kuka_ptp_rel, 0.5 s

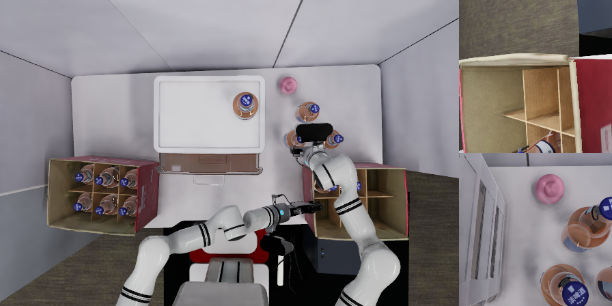R joints 68 70 -146 -54 94 68 24, 467 -264 248, 17 0 -99, 4 -100 0, 54. L joints -93 -115 151 54 -100 -21 114, 289 -288 259, 5 -77 -64, -3 64 -77, 19. Camera 483 -62 1400, -2 3 -100, -2 -100 -3

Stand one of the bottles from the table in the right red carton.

R: PTP_REL {A1 1.01, A2 5.66, A3 0.05, A4 10.43, A5 0.21, A6 -0.92, A7 -5.71}
R: GRIP(53.8)
L: GRIP(0.0)
